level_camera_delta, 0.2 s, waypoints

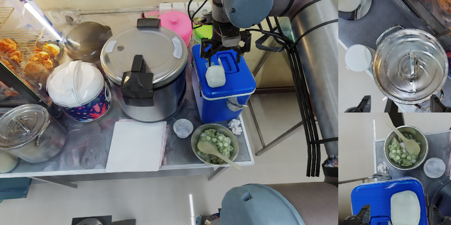R 183 450 451, 19 98 -3, -98 19 2, 87. L -644 531 290, 1 100 -9, 65 7 76, 87. Camera 874, -1 87 49, 100 1 0

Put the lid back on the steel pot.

R500500500500500500501 L500498498500500499501
